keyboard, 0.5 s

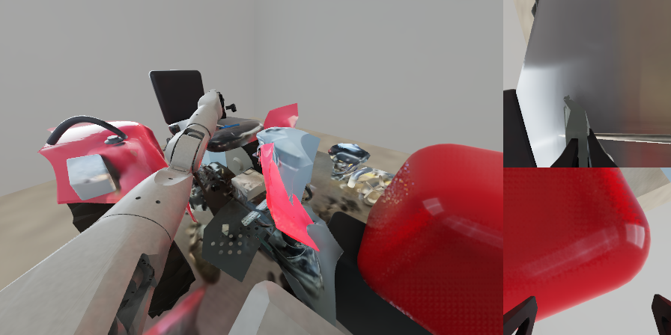R 400 202 76, 44 59 68, -60 -37 71, 89. L -206 265 981, -6 66 75, 23 74 -63, 6. Base. Head 33 35. Camera 799, 0 57 82, 100 1 0

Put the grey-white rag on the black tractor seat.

L> d2 z34
